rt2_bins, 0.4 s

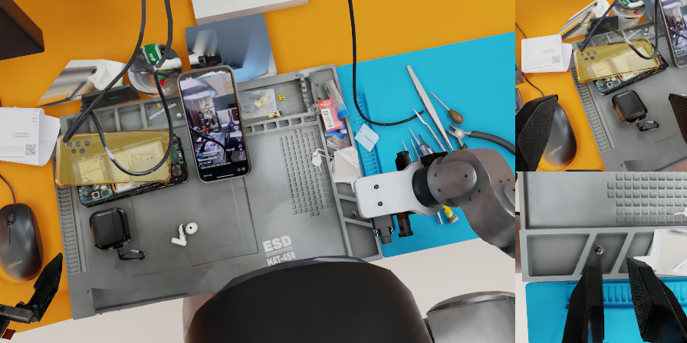R 143 -145 42, 3 49 -87, 100 -2 2, 17. L 162 273 173, 74 -33 -59, -38 -92 4, 82. Camera 104 18 698, 17 -4 -98, -21 -98 0

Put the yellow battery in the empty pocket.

0 141 137 129 120 129 124 200 128 128 128 128 128 128 0
